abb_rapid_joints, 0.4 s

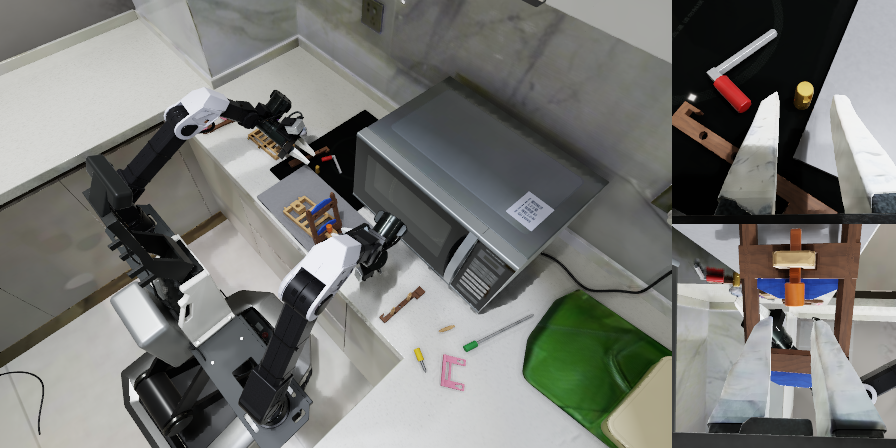R joints 9 124 -75 19 48 120, 385 -137 107, 13 77 -62, -98 18 1, 26. L joints -6 151 -103 2 -54 41, 524 157 54, 30 -82 -49, -94 -35 0, 31. Camera 37 -514 989, 35 39 -85, 74 -67 0
T_ROB_R: MoveAbsJ [9.2,124.5,-75.2,19.5,48.0,119.6], vmax, fine, tool0;
T_ROB_R: g_MoveTo 26.2;
T_ROB_L: MoveAbsJ [-6.1,150.7,-102.6,2.5,-53.7,41.0], vmax, fine, tool0;
T_ROB_L: g_MoveTo 30.6;

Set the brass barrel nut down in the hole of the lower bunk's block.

T_ROB_R: g_MoveTo 26.7;
T_ROB_L: MoveAbsJ [-7.7,153.3,-102.4,-2.4,-52.4,38.5], vmax, fine, tool0;
T_ROB_L: g_MoveTo 29.6;
